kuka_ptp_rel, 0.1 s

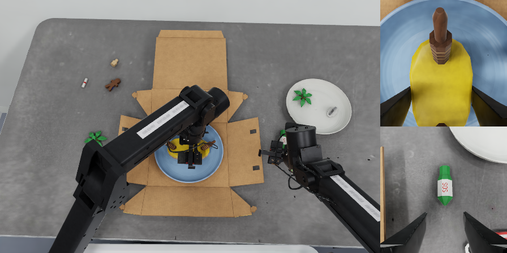R joints 13 76 38 -18 12 18, 319 -272 57, 56 -9 -82, -17 -99 0, 40. L joints -44 136 123 -80 -5 -133, 332 -3 48, 0 9 -100, 100 -3 0, 64. Camera -1 -2 848, 45 0 -89, 0 -100 0

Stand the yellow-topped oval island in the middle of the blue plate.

R: GRIP(40.4)
L: PTP_REL {A1 0.01, A2 0.06, A3 -1.01, A4 1.00, A5 -0.01, A6 0.01}
L: GRIP(23.2)
